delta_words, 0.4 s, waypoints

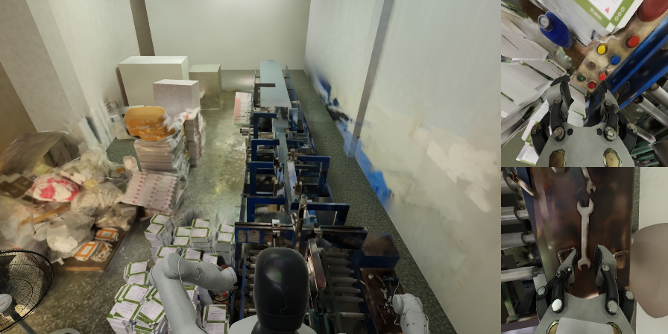R 729 1343 753, 18 82 54, 98 -10 -17, 29. L -178 1329 796, -24 92 30, 82 3 57, 51. Camera 1634, 0 55 83, 100 0 0

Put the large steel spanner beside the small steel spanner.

R right 4 down 36 away 25 tipright 1 open 1 L left 1 away 2 tipaway 1 tipleft 1 open 1
